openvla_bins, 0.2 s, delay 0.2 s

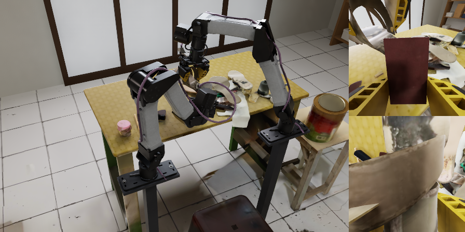R 74 -160 1348, -14 83 54, 87 -16 47, 63. L 117 -57 1314, 13 -34 93, 99 12 -10, 54. Camera 874, 0 -78 -62

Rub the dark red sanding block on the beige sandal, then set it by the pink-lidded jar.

128 128 128 128 128 128 60 128 128 128 127 129 128 35
